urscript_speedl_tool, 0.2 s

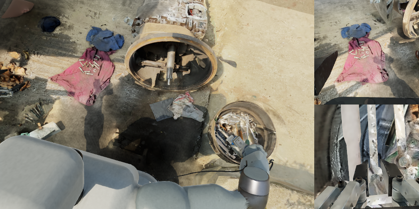R 430 1340 68, -11 97 20, 76 -4 64, 19. L -584 844 324, 48 59 65, 81 0 -59, 101. Camera 1389, 0 97 24, 100 0 0

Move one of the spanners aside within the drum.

speedl(in_tool([0.023, 0.026, -0.146, 0.03, -0.16, -0.05]), a=5) # right
rq_move(207) # right
speedl(in_tool([0.000, 0.000, 0.000, 0.00, 0.00, 0.00]), a=5) # left
rq_move(0) # left
